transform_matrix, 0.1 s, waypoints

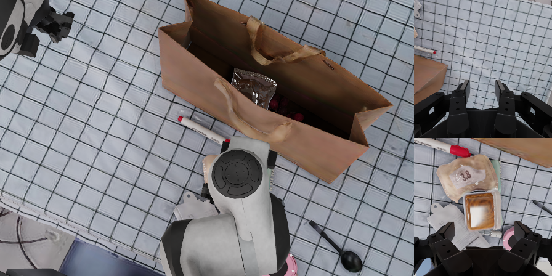R 362 -51 127, -1 -8 -100, 21 -97 8, 85. L 460 352 343, 0 0 -100, -21 98 0, 38. Camera 235 -37 1350, 17 8 -98, 41 -91 0
right matrix: 0.978 0.207 -0.006 0.362 0.206 -0.975 -0.085 -0.051 -0.023 0.082 -0.996 0.127; gripper: 0.085
left matrix: -0.978 -0.209 0.002 0.460 -0.209 0.978 0.004 0.352 -0.003 0.003 -1.000 0.343; gripper: 0.038

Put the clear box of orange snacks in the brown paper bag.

right matrix: 0.976 0.216 0.021 0.359 0.217 -0.973 -0.079 -0.056 0.003 0.082 -0.997 0.100
left matrix: -0.981 -0.195 0.003 0.460 -0.195 0.981 -0.002 0.351 -0.002 -0.002 -1.000 0.343
